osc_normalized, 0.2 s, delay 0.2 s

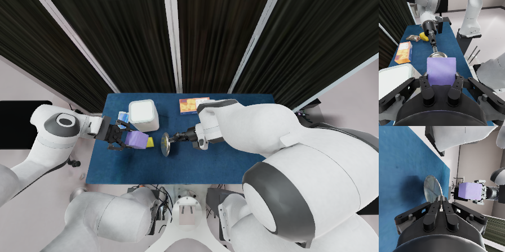R 317 114 129, -20 89 -42, -10 41 91, 3. L 286 292 212, -2 -71 -70, -100 5 -3, 60. Camera 118 15 875, 36 1 -93, 7 -100 1

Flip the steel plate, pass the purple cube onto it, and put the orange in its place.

[0.016, -0.083, -0.081, -0.010, -0.005, -0.007, 0.57, 0.037, -0.057, 0.015, -0.046, 0.008, 0.021, -0.05]
